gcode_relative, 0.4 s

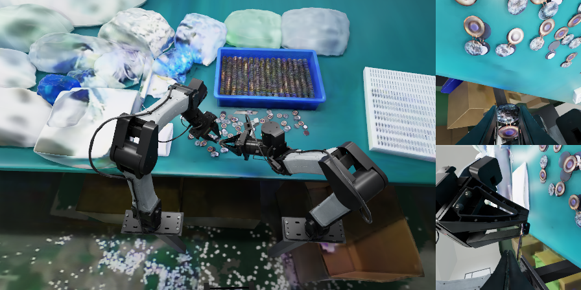R 261 38 132, 25 93 -25, -8 -24 -97, 0. L 291 70 110, -15 -55 -82, 73 -62 28, 23. Camera -176 34 906, 48 3 -88, 5 -100 -1

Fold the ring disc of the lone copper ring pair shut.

T1 G91 G1 X3.7 Y-5.0 Z-20.5 A0.1 B-0.2 C-0.1 S0.2
T2 G91 G1 X0.0 Y-0.1 Z-2.0 A0.3 B0.3 C0.0 S11.6
